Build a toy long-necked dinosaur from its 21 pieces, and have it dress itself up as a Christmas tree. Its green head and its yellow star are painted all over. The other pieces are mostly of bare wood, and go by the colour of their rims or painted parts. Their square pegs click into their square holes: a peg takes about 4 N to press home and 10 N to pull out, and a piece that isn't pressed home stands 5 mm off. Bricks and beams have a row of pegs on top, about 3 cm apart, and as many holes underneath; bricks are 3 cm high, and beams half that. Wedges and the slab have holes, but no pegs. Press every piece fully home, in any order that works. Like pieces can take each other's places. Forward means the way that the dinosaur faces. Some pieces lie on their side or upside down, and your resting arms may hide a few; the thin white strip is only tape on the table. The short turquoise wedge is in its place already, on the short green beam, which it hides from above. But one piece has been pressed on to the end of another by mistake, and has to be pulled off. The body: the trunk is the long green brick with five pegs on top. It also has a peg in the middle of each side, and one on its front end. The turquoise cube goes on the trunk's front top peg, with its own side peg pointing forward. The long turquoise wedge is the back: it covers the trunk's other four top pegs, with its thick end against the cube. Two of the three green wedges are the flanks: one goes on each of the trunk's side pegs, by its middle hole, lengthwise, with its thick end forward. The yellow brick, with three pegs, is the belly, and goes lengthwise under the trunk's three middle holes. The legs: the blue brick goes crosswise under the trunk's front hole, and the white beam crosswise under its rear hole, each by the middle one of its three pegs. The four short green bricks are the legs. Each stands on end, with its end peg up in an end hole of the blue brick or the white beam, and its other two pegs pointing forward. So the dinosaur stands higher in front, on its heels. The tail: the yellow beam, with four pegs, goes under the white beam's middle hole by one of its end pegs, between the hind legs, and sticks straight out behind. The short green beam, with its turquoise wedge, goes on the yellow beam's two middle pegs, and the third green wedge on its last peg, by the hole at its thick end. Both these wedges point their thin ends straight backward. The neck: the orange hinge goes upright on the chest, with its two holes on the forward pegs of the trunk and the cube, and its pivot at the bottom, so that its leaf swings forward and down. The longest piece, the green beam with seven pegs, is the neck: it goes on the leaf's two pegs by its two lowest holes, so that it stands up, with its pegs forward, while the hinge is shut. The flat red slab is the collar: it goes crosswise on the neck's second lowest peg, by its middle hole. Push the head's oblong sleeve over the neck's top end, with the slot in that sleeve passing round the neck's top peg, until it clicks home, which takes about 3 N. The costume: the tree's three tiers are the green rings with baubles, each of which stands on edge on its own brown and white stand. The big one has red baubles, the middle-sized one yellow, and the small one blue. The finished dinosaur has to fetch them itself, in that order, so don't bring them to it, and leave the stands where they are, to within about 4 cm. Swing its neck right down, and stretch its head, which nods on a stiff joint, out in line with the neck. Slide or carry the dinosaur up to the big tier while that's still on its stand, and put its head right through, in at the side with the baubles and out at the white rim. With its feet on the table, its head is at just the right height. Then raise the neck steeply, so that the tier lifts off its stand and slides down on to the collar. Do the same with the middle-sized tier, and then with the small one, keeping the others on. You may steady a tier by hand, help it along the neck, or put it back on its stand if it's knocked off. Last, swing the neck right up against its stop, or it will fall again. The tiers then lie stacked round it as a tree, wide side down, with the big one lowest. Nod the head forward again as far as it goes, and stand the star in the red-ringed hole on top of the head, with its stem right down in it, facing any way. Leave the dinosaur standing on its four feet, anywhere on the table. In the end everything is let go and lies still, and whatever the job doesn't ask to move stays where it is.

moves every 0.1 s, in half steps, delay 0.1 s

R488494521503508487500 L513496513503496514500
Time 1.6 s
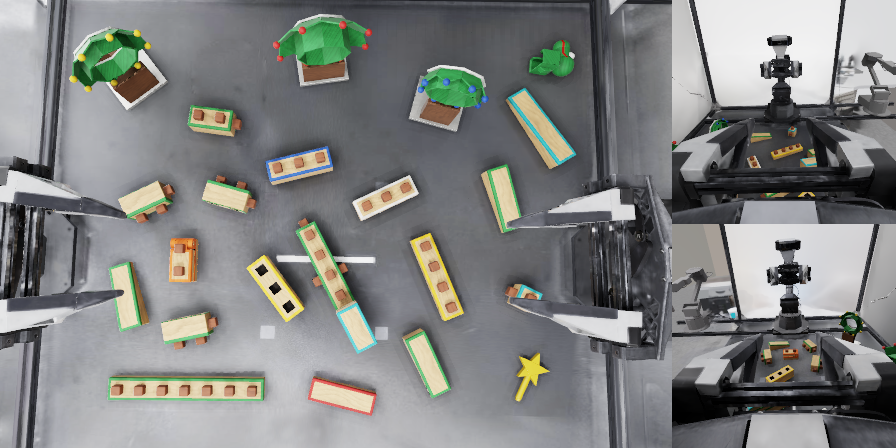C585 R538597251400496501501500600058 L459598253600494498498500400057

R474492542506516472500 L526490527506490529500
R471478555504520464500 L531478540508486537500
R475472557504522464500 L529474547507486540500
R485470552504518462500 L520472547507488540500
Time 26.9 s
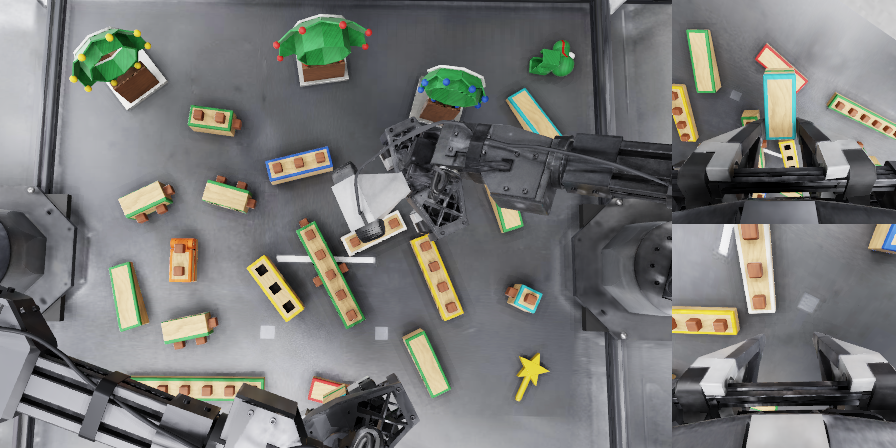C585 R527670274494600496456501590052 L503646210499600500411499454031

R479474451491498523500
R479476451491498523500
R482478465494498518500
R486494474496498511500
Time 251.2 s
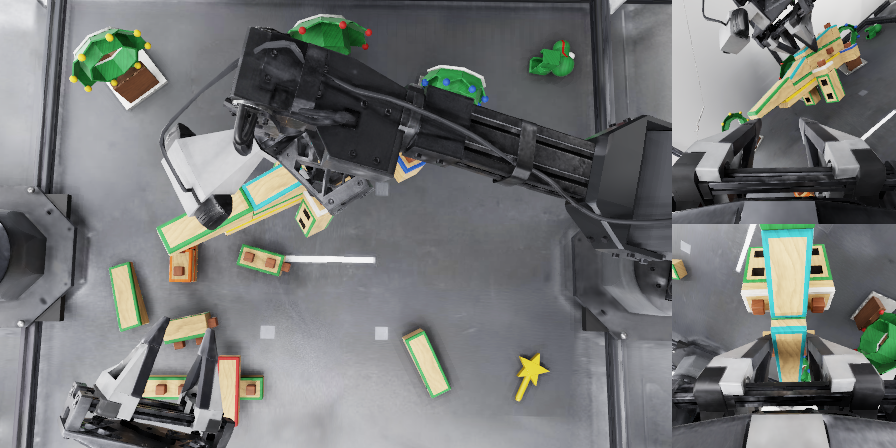C585 R500631279523597503446510584031 L464620234535515592575555462041

R500490500524484489490 L444466469502528502500
R502490502522486489490 L449468472502526502500
R501492504517490492490 L463478481504518501500
R503492505522486489490 L480490494504510499500
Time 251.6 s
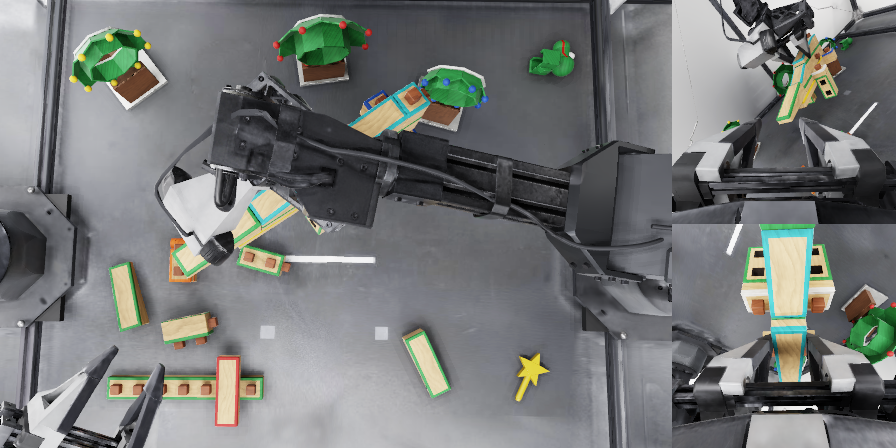C585 R500631278529594516439505579031 L455614228550515585568554451041

R501490504530480485490 L493500504
R500488498535476482490 L497502507
R501486494537476482490 L497502507
R501486496538476479490 L497502507
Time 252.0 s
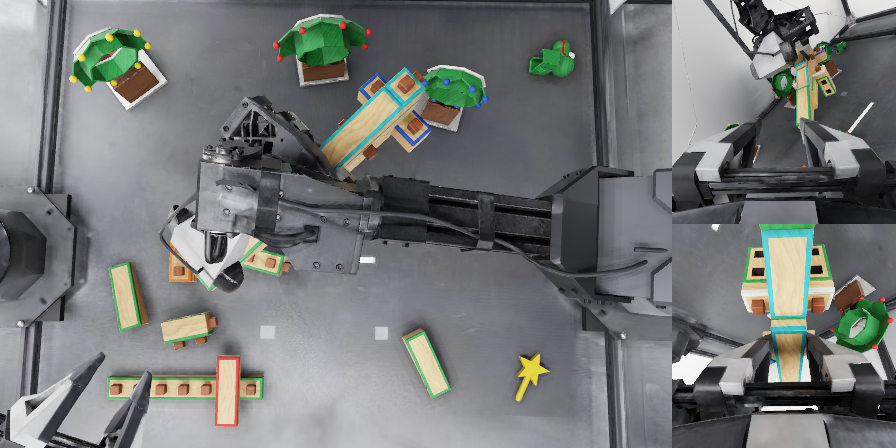C585 R500631277534587536428499570031 L454613228551514585567555450041

R502486502538476479490 L499502504
R505490503538478477490
R505490503538478479490
R505490503540476479490
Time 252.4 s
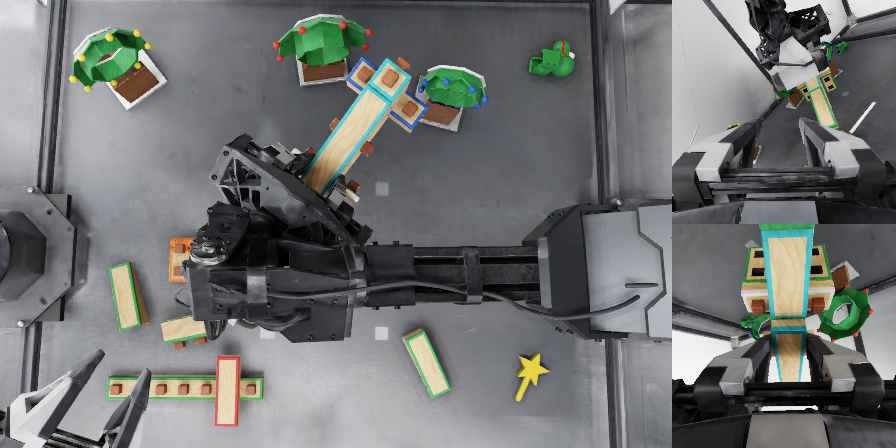C585 R501630276536574557418496557031 L454614229551514585567555450041

R502486502540474479490
R502482502540474479490
R502476502539476483490
R502472502539476483490
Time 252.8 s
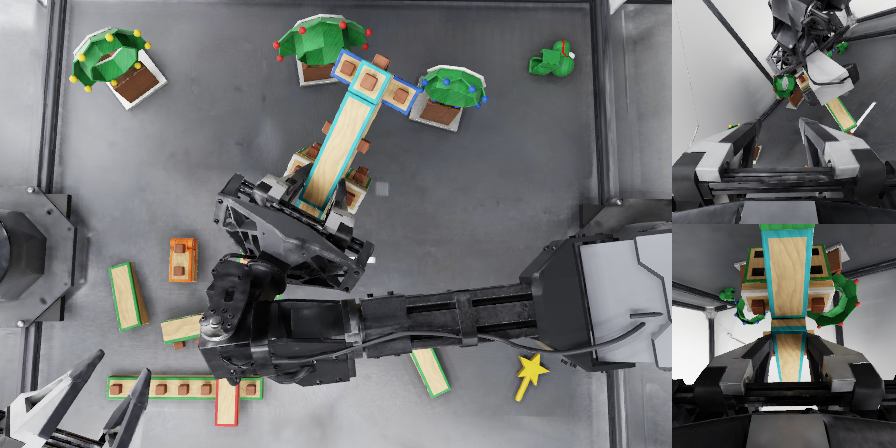C585 R501631275535558574410498544031 L454614229551514585567555450041

R502468502539474483490
R502464502541474483490
R502460502542474485490
R500454500540472487490
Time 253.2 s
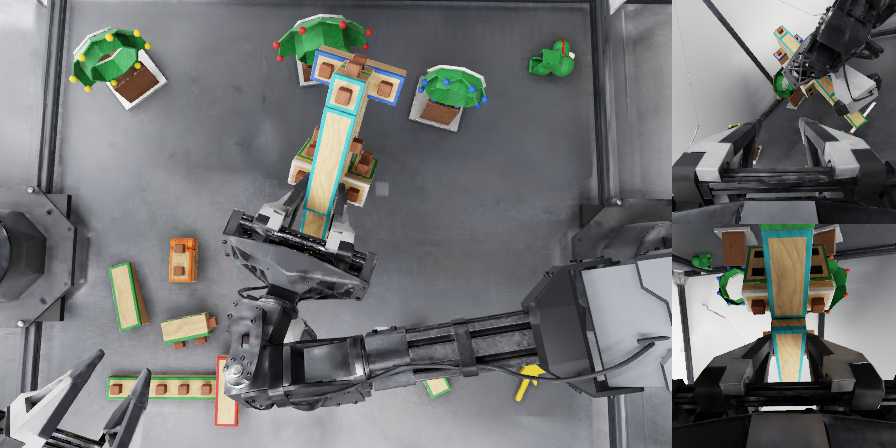C585 R501632274527534590404505527031 L454614229551514585567555450041

R500452500540472487490
R500456502529482494490
R503460505518490500490
R502462510509496504490
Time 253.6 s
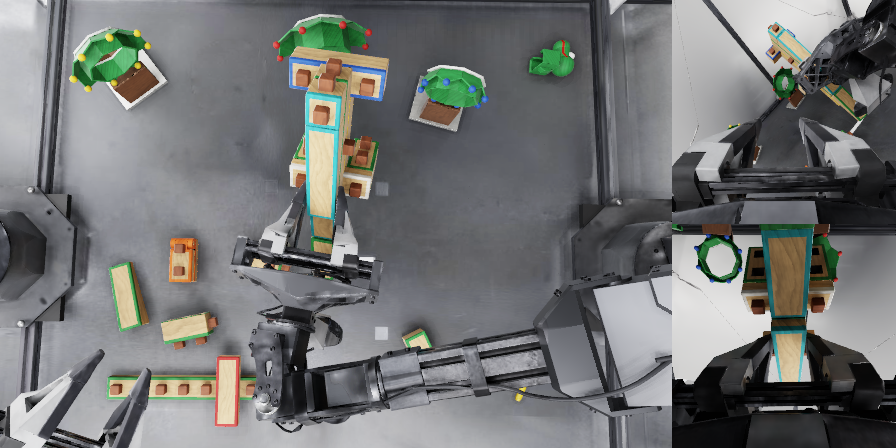C585 R501631273518520596402510516031 L454614229551514585567555450041

R502462510507498505490
R504462507507498505490
R504462509508498507490
R504470507507500505490
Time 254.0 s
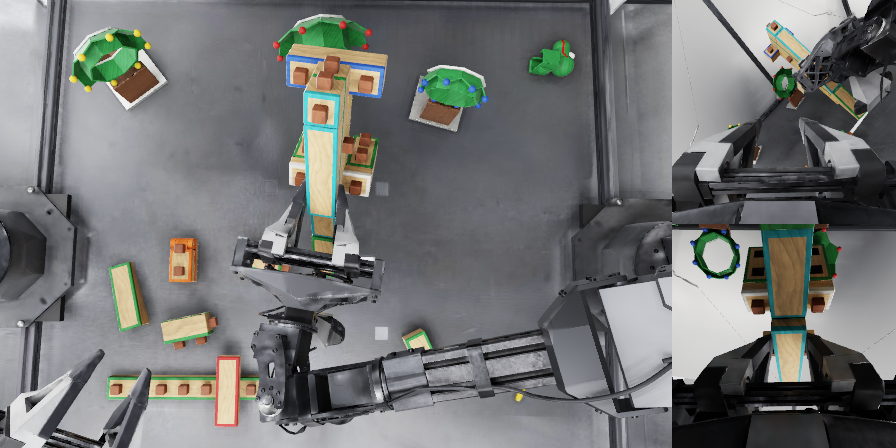C585 R501628274517519597402509515031 L454614229551514585567555450041

R501484504
R501494504
hold
hold
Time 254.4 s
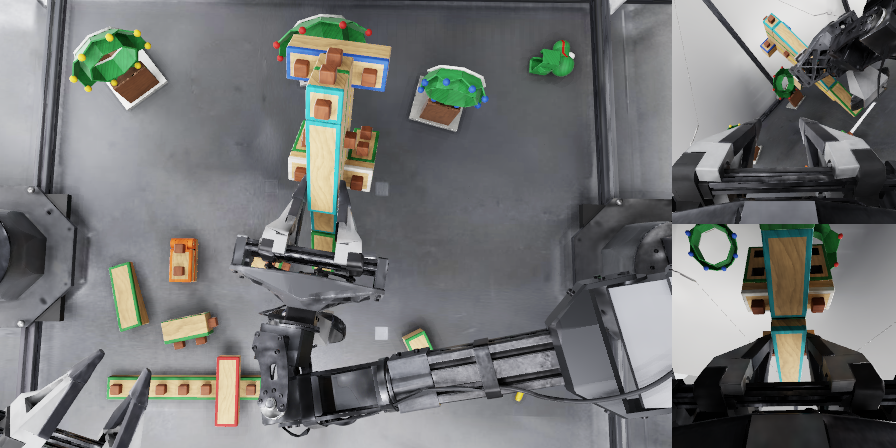C585 R501626274516517597401507515032 L454614229551514585567555450041

hold
L508484517487488499514
L516468535477478497514
L521450551466468495509
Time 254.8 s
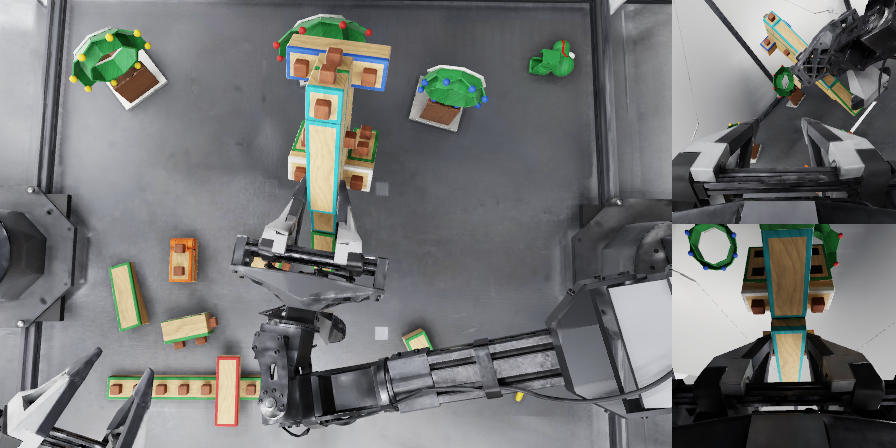C585 R501626274516517597401507515032 L455612231547518586569553451054

L521442557463468492500
L523444556463468490500
L526448556463470490500
L541454555463472488500
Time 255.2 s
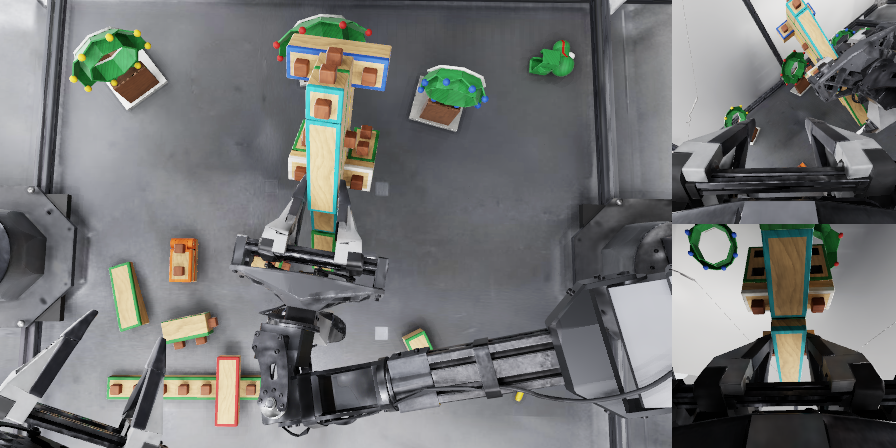C585 R501626274517517597401507515032 L459605239533532589579542455055

L551460554464472483500
L539472539475482487500
L547480535479486488500
L559488534479486488500
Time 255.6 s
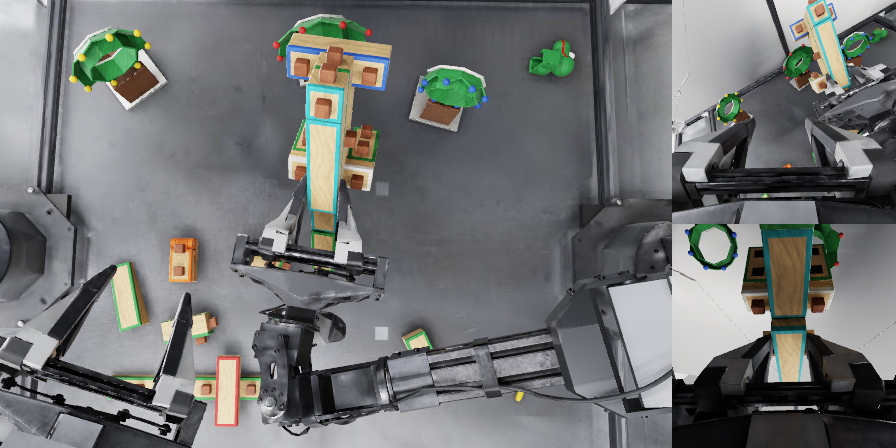C585 R501626274517517597401508516032 L466599248522547585588527462055

L566488541479484486500
L568492549481484486500
L568496549482486485500
L572498550484486483500
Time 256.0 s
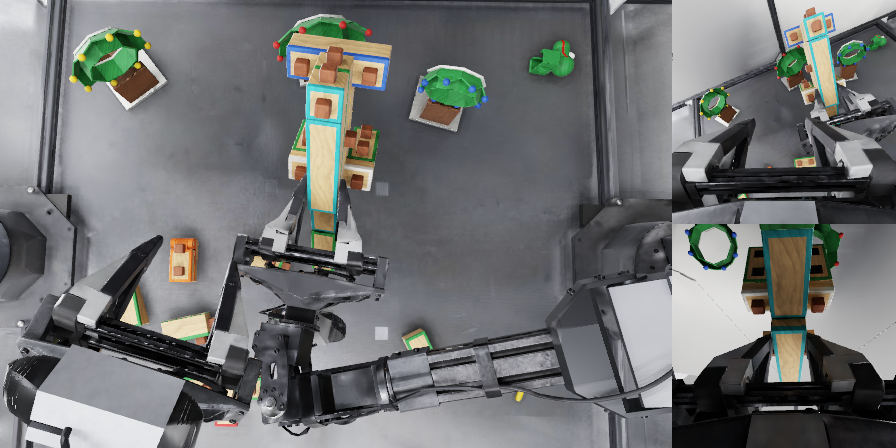C585 R501626274517517597401508516032 L476599254518554582593518468055

L553496536489490488500
L550496540489490488500
L553496546489490486500
L559498555488488484500
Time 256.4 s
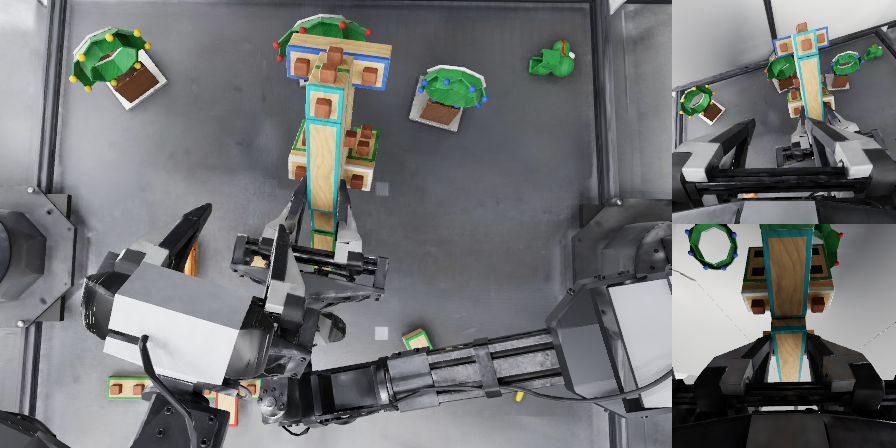C585 R501626274517517597401508516032 L485600261516559579596510473055

L545494547491490486500
L539494539493492487500
L534492534495494487500
L532492532495496487500
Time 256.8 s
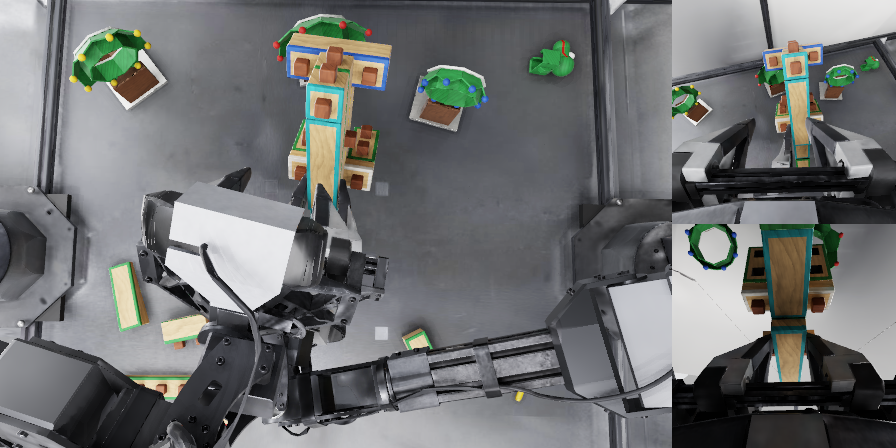C585 R501626274517517597401507516032 L493601269515562577598503479055

L525490531495494489500
L520490526496496491500
L519490520496496491500
L518490519496498491500
